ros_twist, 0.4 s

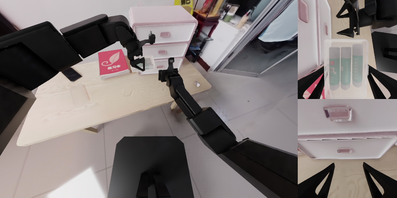R 669 -96 82, 91 14 -38, 15 -99 0, 74. L 610 54 188, 6 -38 -92, -99 -14 0, 90. Base. Camera 217 23 483, 50 -1 -87, -1 -100 1

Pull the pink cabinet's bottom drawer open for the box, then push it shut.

right_twist: {linear: {x: 0.028, y: 0.011, z: -0.011}, angular: {x: -0.01, y: -0.02, z: -0.04}}
right_gripper: {position: 0.075}
left_twist: {linear: {x: 0.002, y: 0.016, z: -0.005}, angular: {x: 0.03, y: 0.01, z: 0.01}}
left_gripper: {position: 0.079}
cmd_vel: {linear: {x: 0.000, y: 0.000}, angular: {z: 0.000}}
